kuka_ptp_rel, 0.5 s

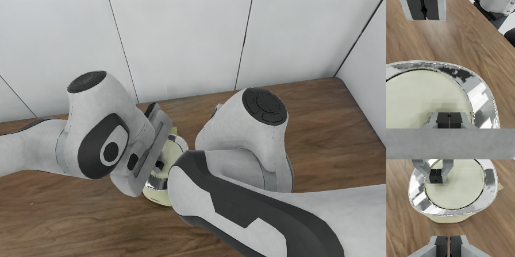R joints 17 -18 11 -156 31 152 -13, 386 -51 193, 17 30 -94, 86 -50 0, 2. L joints 73 25 -94 -141 7 136 138, 416 39 158, -17 -30 -94, -87 50 0, 0. Camera 134 3 752, 53 -9 -84, -18 -98 0

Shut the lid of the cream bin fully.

R: PTP_REL {A1 -0.08, A2 0.02, A3 0.07, A4 0.05, A5 -0.06, A6 -0.06, A7 0.06}
R: GRIP(0.0)
L: PTP_REL {A1 3.69, A2 0.41, A3 -3.83, A4 0.94, A5 -0.03, A6 -2.66, A7 -0.23}
L: GRIP(0.0)
